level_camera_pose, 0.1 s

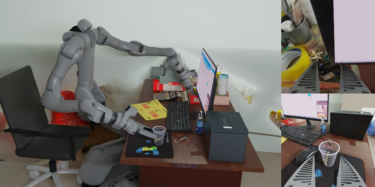R 61 737 1393, 82 50 29, 33 1 -94, 76. L 420 776 2057, 52 85 5, -9 11 -99, 67. Camera 810, 0 34 94, 100 0 0
R515684598582550529533501406076 L605694764552585505491511401067

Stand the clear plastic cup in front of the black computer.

R522688599582550528532500405079 L605694764552585505491511401061
